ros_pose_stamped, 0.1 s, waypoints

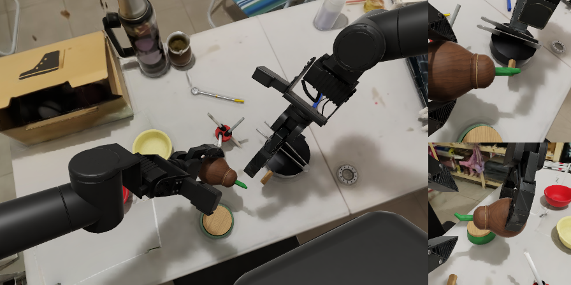R 283 -77 207, -33 64 -69, 33 -61 -72, 64. L 323 8 137, 5 -58 -81, -64 60 -47, 80. Camera 166 63 862, 30 -10 -95, -32 -95 0
right_pose: {position: {x: 0.2832, y: -0.0769, z: 0.2072}, orientation: {x: -0.892, y: -0.224, z: 0.091, w: 0.382}}
right_gripper: {position: 0.0640}
left_pose: {position: {x: 0.3234, y: 0.0078, z: 0.1368}, orientation: {x: 0.333, y: -0.892, z: 0.295, w: 0.084}}
left_gripper: {position: 0.0796}

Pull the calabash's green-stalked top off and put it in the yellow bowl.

right_pose: {position: {x: 0.2803, y: -0.0780, z: 0.2067}, orientation: {x: -0.892, y: -0.216, z: 0.094, w: 0.386}}
right_gripper: {position: 0.0644}
left_pose: {position: {x: 0.3214, y: 0.0023, z: 0.1380}, orientation: {x: 0.338, y: -0.887, z: 0.301, w: 0.089}}
left_gripper: {position: 0.0384}
